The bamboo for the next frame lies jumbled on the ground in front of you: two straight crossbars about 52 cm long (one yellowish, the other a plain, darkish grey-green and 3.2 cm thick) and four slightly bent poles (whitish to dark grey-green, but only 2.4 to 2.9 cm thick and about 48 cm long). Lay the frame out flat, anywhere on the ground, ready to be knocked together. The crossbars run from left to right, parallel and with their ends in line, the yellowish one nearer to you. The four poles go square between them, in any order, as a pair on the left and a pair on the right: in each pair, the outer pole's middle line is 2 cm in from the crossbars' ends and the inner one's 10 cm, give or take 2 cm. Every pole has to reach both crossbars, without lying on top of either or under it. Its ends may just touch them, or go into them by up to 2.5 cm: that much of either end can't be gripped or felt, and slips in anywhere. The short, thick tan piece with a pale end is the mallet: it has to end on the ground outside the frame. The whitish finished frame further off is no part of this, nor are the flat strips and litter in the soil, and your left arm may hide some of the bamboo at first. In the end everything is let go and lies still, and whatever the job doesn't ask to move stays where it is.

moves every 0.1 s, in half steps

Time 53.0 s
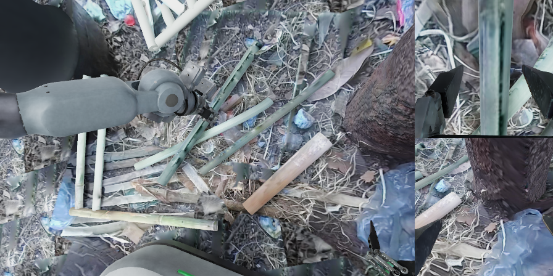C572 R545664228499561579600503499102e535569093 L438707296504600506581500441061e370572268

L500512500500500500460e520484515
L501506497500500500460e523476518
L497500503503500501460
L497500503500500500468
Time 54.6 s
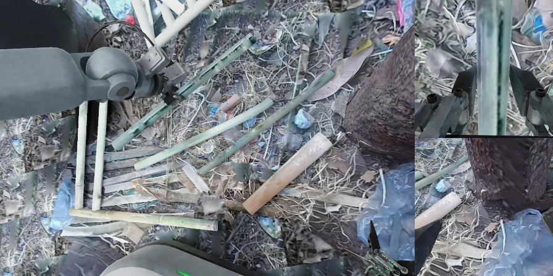C572 R545664228499561579600503499102e535569093 L421693307509599511556504417032e361549272

L378496584514552504490
L374498583514550504490
L377500582514550504490
L377500582512548504490
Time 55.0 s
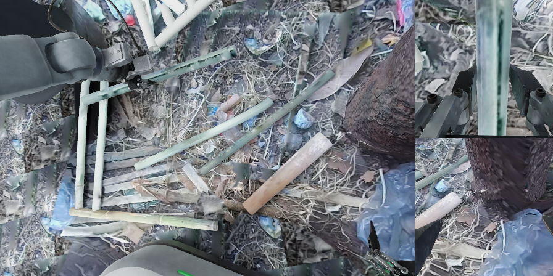C572 R545664228499561579600503499102e535569093 L399693323514598516519514403032e358543272

L397516570510540505490
L412530560509530503490e498544492
L447550532505518503490e506560494
L471556520503506501490
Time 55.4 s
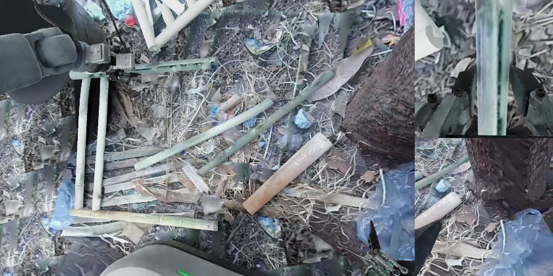C572 R545664228499561579600503499102e535569093 L383698333516597519496519402032e358550271

L492544509
L497530505
L497512505
L501504504
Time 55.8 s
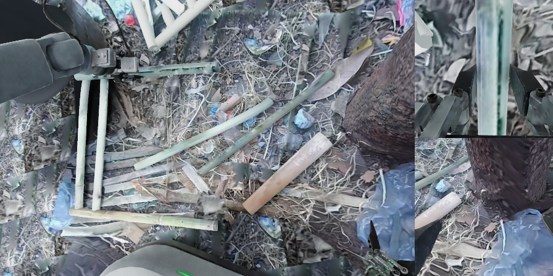C572 R545664228499561579600503499102e535569093 L382705334516597518495519402032e361557271

L501500504
L503500503
hold
hold
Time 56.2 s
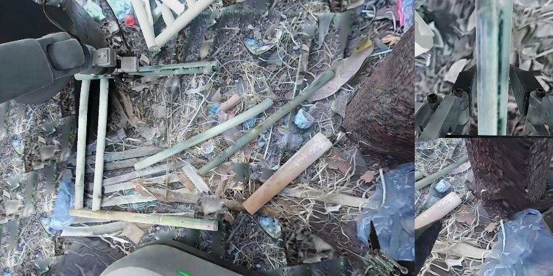C572 R545664228499561579600503499102e535569093 L382705334516597518495519402032e361557271

hold
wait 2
L498508501
L496518501
L494528500
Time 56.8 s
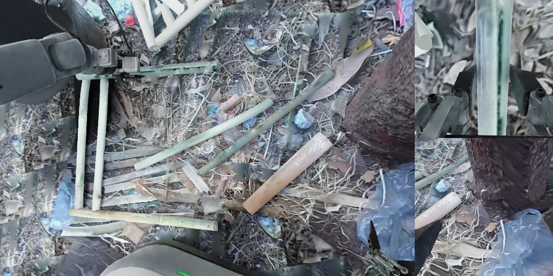C572 R545664228499561579600503499102e535569093 L382706335516597519495520402032e362558270

L494534502
L494526502
L494518502
L494508502502498499516
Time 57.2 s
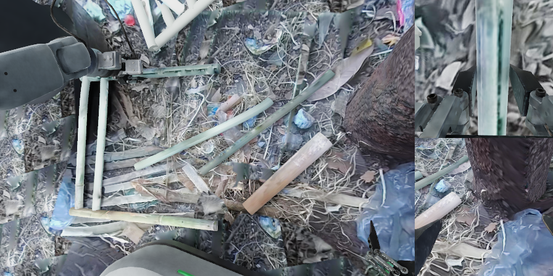C572 R545664228499561579600503499102e535569093 L381712335516597519495520402032e365564270

L498504501500498500516
L500502500500500500514
L497502499501500502505
L499504496
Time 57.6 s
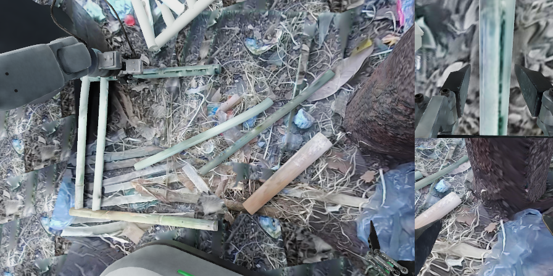C572 R545664228499561579600503499102e535569093 L382712335516597519496520402046e365564269

L499502496
hold
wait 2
L498488501
L498476501
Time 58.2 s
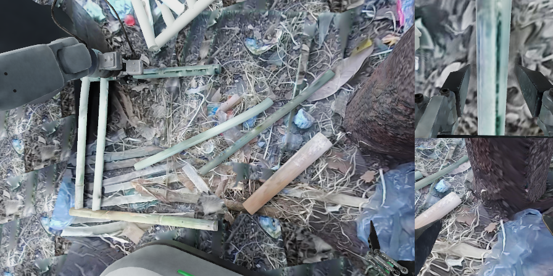C572 R545664228499561579600503499102e535569093 L382711335516597519495520402046e364562270

L498448501
L501426497
L520420483499496496510
L539428464496494495510
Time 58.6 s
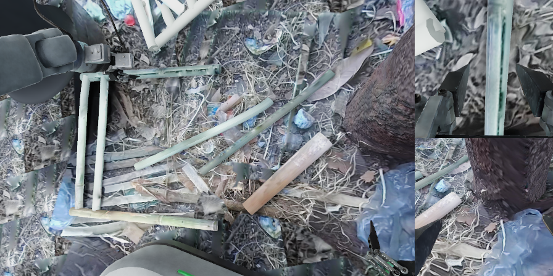C572 R545664228499561579600503499102e535569093 L382697333515597519498520402051e357550270

L565456428493488492507
L581478408492484490500e455476479
L594496387488482489500e458498476
L600498387489480487500
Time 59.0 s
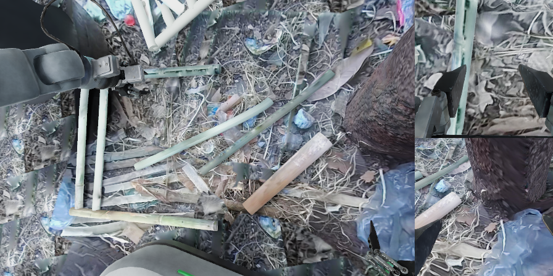C572 R545664228499561579600503499102e535569093 L394693319517597517509516402055e349544267

L603502384489480487500
L597504380488480489500
L597504380488480489500
L596502382487480487500
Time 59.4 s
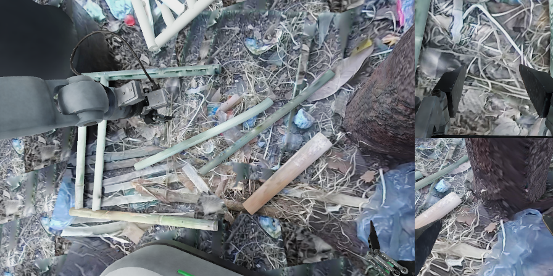C572 R545664228499561579600503499102e535569093 L415694295523596514527507404055e347548265

L585502392488482489500e494540487
L576502404491484490500e498540488
L555500431494488494500
L538500454494494496500
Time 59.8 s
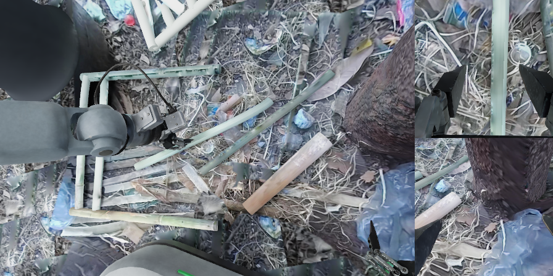C572 R545664228499561579600503499102e535569093 L427694279526596511537500407055e347554264

L519500481
L508500491
hold
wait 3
L502514499
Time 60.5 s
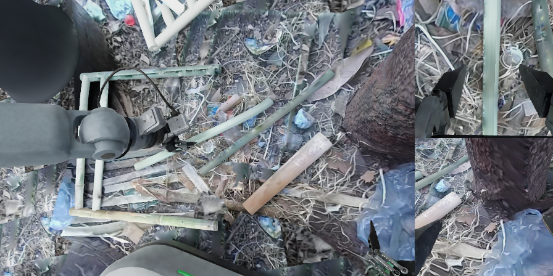C572 R545664228499561579600503499102e535569093 L429694278527596510538499407055e348556264

L500528500
L497558499502502499500
L496580499503502497500
L490582495
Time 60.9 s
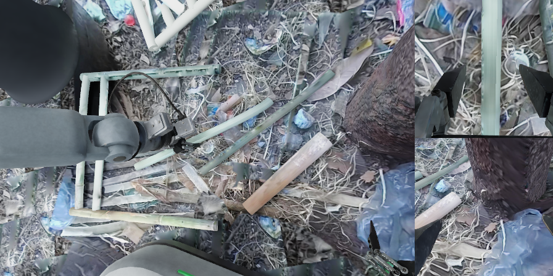C572 R545664228499561579600503499102e535569093 L430705277529595511537500407055e352562264

L487570498
L494544500
L496526499e504522492
L498512501500500500460e498514492
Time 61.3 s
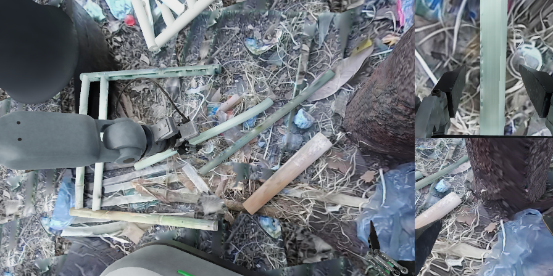C572 R545664228499561579600503499102e535569093 L429713277529595512537500407055e355567264

L498506501500500500460
L496504501501500502460
L498502501500500500473
L498502501500500500475
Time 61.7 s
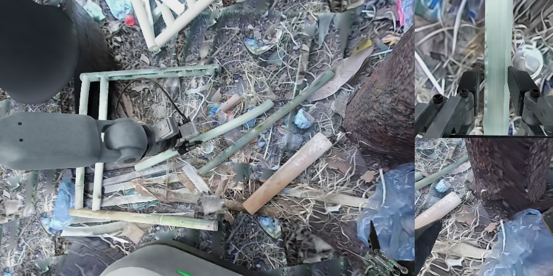C572 R545664228499561579600503499102e535569093 L429714277529595512537500407026e355568263

L496502501500500500475
L496502499500500500475
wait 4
L494494500499500503490
L491486499
L496458501
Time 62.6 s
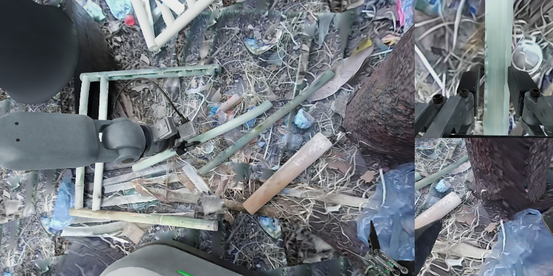C572 R545664228499561579600503499102e535569093 L428712277528595511537500407026e353566263

L503436501
L506424504499496498490
L504422501499490498490
L503438501502476499490
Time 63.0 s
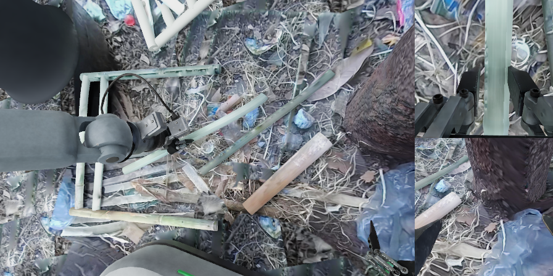C572 R545664228499561579600503499102e535569093 L426699277526596513543500410026e346560261

L503454495501466497490
L496476489499456498490e469518468
L490490489501446497490
L491496486501442497490
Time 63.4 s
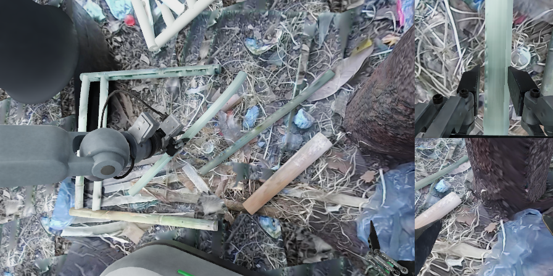C572 R545664228499561579600503499102e535569093 L424695277520595522572501430026e341562256

L490496482499444498490
L491496486499444498490
L491496490501444497490
L492500490501446497490
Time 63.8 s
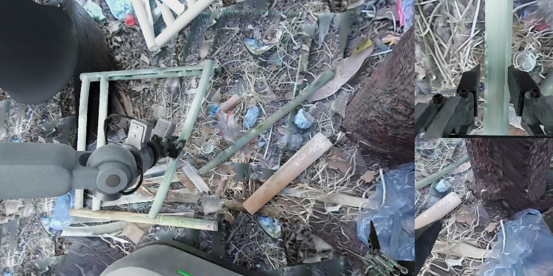C572 R545664228499561579600503499102e535569093 L420695275510595529594501466026e340568253

L494502487499448498490e503542478
L497518490500458500490e510546480
L499534492499468498490
L499548496500482500490
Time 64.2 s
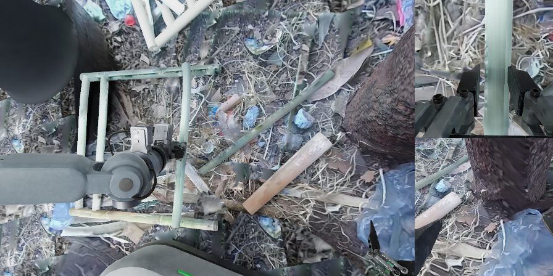C572 R545664228499561579600503499102e535569093 L418700273502595531600500492026e342576250

L496552501500492500490
L503540501
L499526503
L503512503
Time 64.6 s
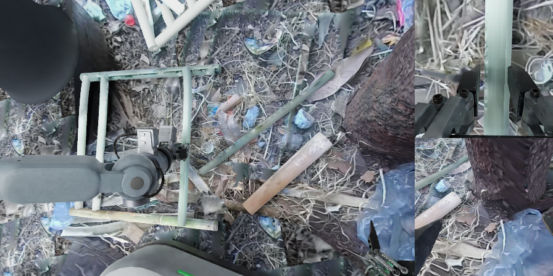C572 R545664228499561579600503499102e535569093 L418707273501595531600500495026e345580249

L503504503
L504500501
L504498501
L504498501
L504498501
L504498501
L503498501
hold
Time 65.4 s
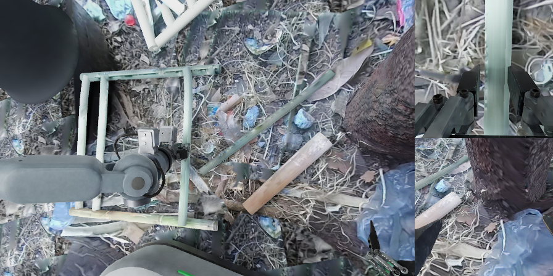C572 R545664228499561579600503499102e535569093 L418707273501595531600500495026e345580249

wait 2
L499508503
L494518502
L492528502
L489534499501498502490
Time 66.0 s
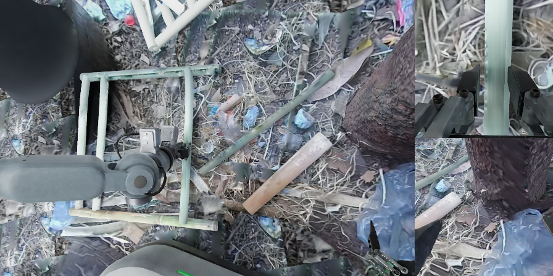C572 R545664228499561579600503499102e535569093 L418711273502595531600500495026e346581249

L494526500
L495518497
L497510499500500500526
L497506499500500500526
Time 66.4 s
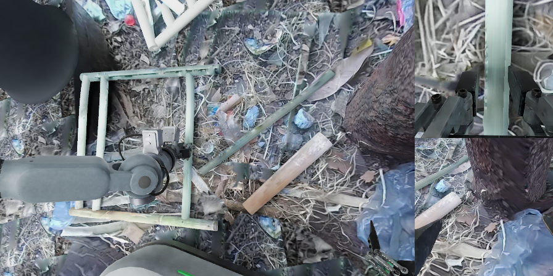C572 R545664228499561579600503499102e535569093 L417713274502595532600500495036e348583248

L497504499500500500523
L497504497501500502507
L497504497
L497504497
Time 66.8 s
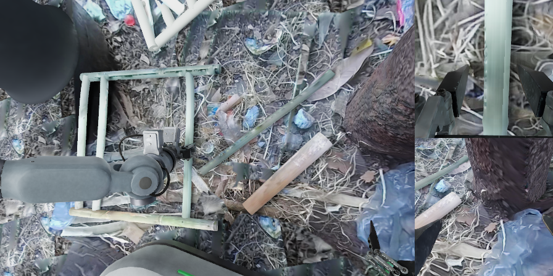C572 R545664228499561579600503499102e535569093 L417714273501595532600500495050e348583248

L496502499
hold
hold
L498490501
L498480501
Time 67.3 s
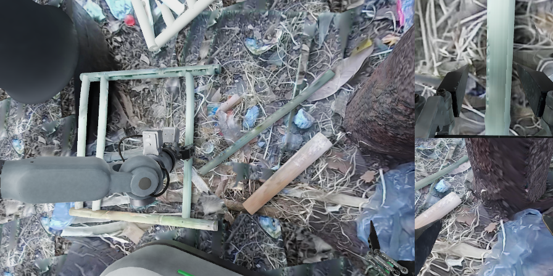C572 R545664228499561579600503499102e535569093 L417713273501595532600501495050e347582248

L501454502
L503434501
L516418505499504498500
L529414505499510498500
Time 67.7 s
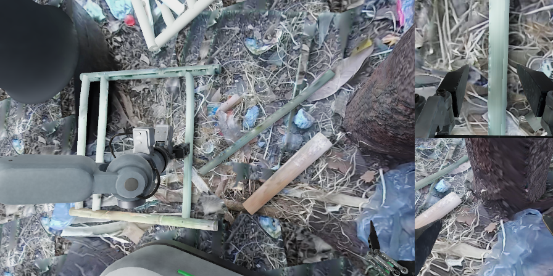C572 R545664228499561579600503499102e535569093 L416703273500595531600502494050e343578249

L559432514501522497506e496486508
L581454518501532497506e517502513
L608478521499540496500
L623492527499548498500
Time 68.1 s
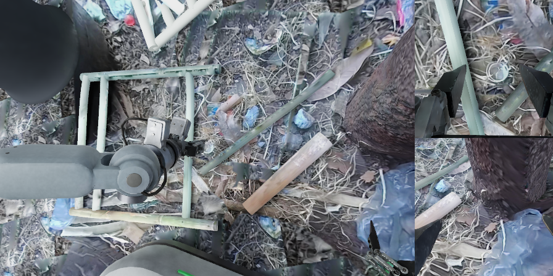C572 R545664228499561579600503499102e535569093 L435693275509595529595500468055e349577254

L627498534502552499500
L623502534500552500500
L621502534500550500500e580514533
L619502537502550499500e586508533
